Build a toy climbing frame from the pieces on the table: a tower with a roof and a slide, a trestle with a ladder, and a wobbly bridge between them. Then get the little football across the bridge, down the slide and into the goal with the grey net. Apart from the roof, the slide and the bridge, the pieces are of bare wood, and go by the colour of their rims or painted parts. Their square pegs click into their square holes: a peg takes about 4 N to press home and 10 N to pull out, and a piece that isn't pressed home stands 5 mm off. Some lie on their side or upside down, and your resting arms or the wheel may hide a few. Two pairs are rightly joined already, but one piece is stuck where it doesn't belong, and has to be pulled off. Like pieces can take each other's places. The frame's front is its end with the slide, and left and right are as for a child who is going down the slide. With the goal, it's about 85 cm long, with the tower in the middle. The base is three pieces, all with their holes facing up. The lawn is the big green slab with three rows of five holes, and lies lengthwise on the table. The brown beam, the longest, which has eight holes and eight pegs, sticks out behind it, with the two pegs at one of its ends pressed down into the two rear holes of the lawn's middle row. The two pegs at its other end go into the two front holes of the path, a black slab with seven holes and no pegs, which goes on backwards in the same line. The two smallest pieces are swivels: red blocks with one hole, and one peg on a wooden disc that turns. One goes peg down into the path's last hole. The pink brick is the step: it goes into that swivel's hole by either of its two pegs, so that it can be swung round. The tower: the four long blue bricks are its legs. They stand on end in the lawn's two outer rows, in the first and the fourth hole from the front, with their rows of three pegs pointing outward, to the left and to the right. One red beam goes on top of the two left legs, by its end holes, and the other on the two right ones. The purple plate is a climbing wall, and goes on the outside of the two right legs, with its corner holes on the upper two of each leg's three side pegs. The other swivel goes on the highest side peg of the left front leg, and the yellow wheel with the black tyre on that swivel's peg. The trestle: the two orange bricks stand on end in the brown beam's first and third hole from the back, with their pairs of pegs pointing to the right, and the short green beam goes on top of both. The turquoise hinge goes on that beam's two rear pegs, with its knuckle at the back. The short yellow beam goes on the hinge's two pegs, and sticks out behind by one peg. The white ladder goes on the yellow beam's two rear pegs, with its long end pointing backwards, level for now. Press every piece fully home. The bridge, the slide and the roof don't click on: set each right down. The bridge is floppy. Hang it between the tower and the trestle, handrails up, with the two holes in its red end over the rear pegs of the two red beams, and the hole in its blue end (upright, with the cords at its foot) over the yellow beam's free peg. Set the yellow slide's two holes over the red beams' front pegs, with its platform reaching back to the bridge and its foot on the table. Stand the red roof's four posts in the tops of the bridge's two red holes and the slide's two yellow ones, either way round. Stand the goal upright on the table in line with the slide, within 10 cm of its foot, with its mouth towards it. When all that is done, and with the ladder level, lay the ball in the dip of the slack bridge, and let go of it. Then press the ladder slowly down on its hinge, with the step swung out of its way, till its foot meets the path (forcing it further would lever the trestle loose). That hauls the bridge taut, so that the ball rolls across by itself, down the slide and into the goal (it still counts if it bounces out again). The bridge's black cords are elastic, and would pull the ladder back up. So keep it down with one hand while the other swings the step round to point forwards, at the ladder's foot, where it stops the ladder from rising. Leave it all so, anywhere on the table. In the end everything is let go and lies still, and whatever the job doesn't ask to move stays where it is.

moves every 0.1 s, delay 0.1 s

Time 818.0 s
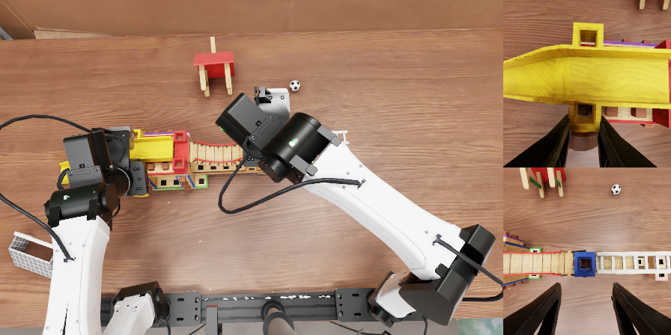C570 R507659322500586550600499502046 L435678315499585552600498504026

L500505501
L500506501497501500490
L500506500497501499490
L501507501497501499490
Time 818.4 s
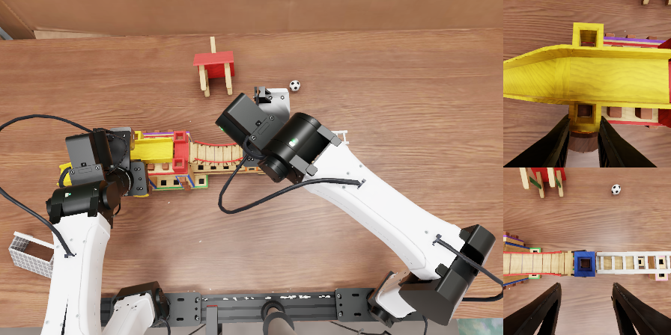C570 R507659322500586550600499502046 L435680315499586550600499505026

L501509500496501499490
L501508500496501499490
L501507500496501499490
L501507500497501499490
L501507500497501499490
L501508500496501499490
L501508500496501499490
L501507500497501499490
L501507500497501499490
L501508500496501499490
L501508500497501499490
L498506499497499499490
L495505498498498500490
L499505499498500500490
L505506500498502500490
L500507499497500499490
L495508498497498499490
L500508499497500499490
